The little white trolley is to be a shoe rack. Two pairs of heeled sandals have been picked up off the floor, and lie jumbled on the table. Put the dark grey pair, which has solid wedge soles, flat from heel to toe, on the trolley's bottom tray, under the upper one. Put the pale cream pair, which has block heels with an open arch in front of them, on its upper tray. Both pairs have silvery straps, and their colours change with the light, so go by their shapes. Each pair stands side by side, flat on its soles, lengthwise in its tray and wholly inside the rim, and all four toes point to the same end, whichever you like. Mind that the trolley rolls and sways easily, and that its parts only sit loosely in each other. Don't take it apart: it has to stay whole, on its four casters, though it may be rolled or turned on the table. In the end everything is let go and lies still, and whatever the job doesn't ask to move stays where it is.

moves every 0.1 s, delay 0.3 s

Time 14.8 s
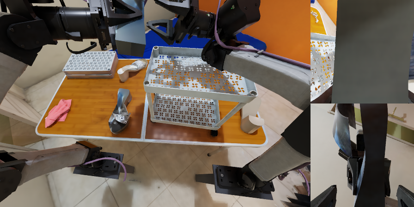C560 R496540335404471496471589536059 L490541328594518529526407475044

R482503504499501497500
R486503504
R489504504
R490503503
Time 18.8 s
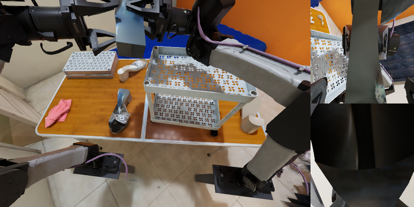C560 R483540337403475498476591533031 L474538326593519533528407475085

R476531526488524483490 L474502481514492511500
R480528526489525483490 L474503482516490513500
R481529525490525483490 L473503485517489515500
R482532524490523483490 L473506489516489516500
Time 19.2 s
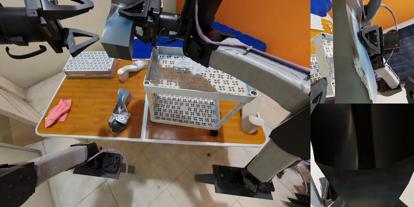C560 R477546340402488517492597524031 L464537322588522542537413468085

R482538525489522482490 L472509492516489517500
R483541525489519483490 L474513494515489518500
R484543523490517484490 L475516494514490519500
R487540518492514486490 L480520495512493518500
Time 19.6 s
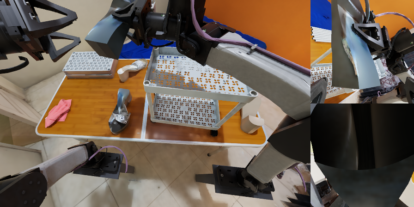C560 R472548342408502539509598516031 L454538319578525557553425460085

R489534514494511488490 L481524499510494517500
R489527512495510490490 L485525502507497515500
R489523511496509492490 L488522503506498514500
R489521510496508493490 L490518504505498512500
